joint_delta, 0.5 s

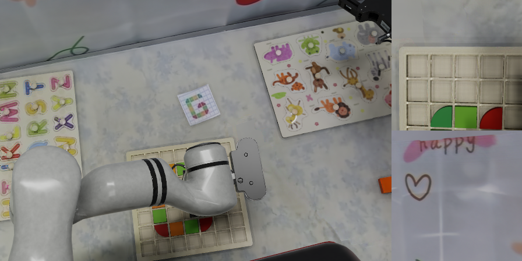R joints 10 115 -55 -86 -109 -50 122, 519 -332 239, 94 24 -24, 24 -97 -2, 64. L joints -83 -105 158 79 107 70 -178, 267 33 34, 8 7 -99, -99 9 -7, 23. Camera 127 58 976, 27 -7 -96, -24 -97 0

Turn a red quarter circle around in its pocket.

L519493501495525503512498
